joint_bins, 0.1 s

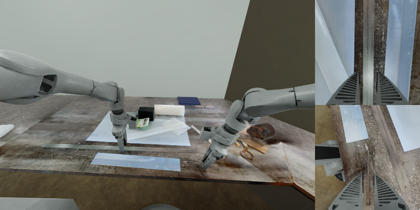R joints 21 -63 -129 -114 55 -44 29, 211 -211 21, 8 25 -97, 95 -31 0, 30. L joints -13 35 125 -76 -32 29 -58, 327 233 18, 0 0 -100, -100 4 0, 48. Base. Camera -234 26 584, 89 1 -46, 1 -100 0

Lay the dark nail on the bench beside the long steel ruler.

130 127 128 126 128 126 130 66 125 129 128 125 128 129 127 105 128 128 128
